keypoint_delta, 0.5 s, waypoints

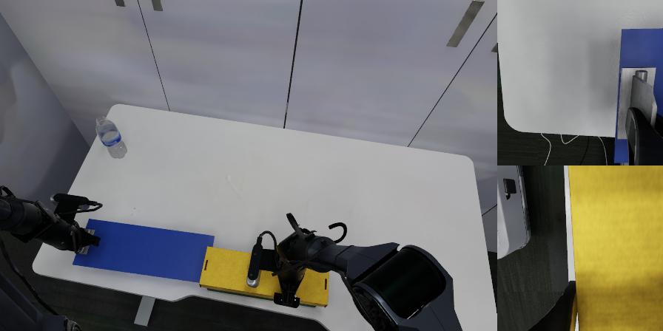R 91 866 213, 0 100 -1, 17 1 99, 91. L -414 856 298, -1 99 15, 99 3 -13, 3. Camera 958, 0 85 52, 100 0 0

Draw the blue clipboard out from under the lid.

R500498501501501513497500488 L485508498504501486513502485
